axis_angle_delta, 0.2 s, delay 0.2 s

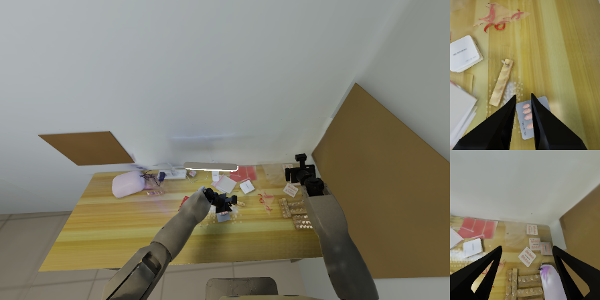R 609 -288 276, 82 -8 -57, 2 -99 16, 89. L 495 59 52, -4 -57 -82, -100 7 0, 26. Base. Camera 161 61 978, 64 2 -77, -1 -100 -4

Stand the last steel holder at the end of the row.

right position: 0.0 0.0 0.0
left position: 2.1 -3.6 0.3; rotation: 0.02 -0.65 -0.76 0.4; gripper: 2.7
base: 0.0 0.0 0.0
